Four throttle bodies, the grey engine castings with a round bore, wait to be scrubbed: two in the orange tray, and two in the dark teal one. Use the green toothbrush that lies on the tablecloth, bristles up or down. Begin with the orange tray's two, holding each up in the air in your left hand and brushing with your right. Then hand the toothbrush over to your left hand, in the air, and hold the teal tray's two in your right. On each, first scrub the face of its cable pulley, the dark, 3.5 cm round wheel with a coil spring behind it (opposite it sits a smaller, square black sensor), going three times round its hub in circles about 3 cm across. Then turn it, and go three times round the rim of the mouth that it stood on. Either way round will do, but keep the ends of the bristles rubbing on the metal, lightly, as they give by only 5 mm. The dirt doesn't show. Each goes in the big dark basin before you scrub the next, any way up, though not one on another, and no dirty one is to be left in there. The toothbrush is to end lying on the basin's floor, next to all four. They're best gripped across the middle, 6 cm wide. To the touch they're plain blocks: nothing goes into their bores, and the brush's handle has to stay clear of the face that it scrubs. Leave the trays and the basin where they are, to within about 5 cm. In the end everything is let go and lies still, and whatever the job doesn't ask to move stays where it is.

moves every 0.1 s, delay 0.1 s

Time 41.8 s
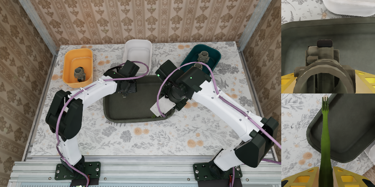C560 R519684346483595526432470567016 L470718388495587548600502506059

L506536505
L506530504
L504522504501501499490
L502518504
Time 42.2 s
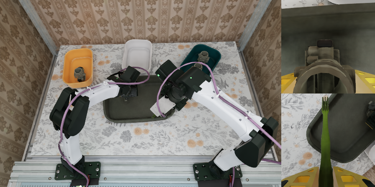C560 R519685346483595525432470567016 L471726388496587549600501505059

L501515503500500501514
L500514502499500501514
L500513501498500501513
L497515497496500502500
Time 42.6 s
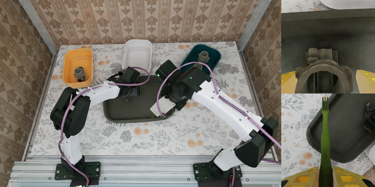C560 R519685346483595525432470567016 L473725390499585553600498505072

L496517495495500503500
L495517494495500504500
L499495494495501501500
L502470495497502499500
